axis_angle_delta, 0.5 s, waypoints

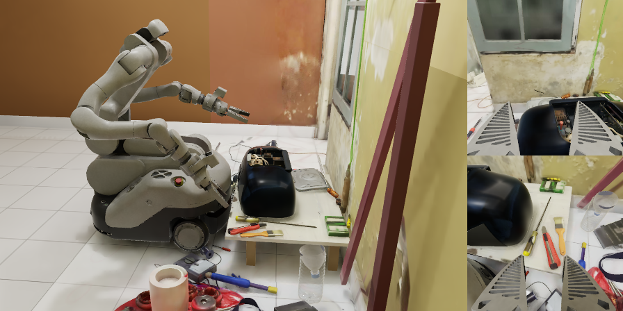R 358 -319 318, 59 18 -79, 22 -97 -6, 76. L 408 246 515, 93 1 -37, 0 -100 -1, 119. Camera 549 -1830 1065, -9 93 -34, 99 10 0

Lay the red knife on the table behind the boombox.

right position: 1.3 -3.1 -7.6; rotation: -0.48 0.23 0.84 20.8; gripper: 5.6
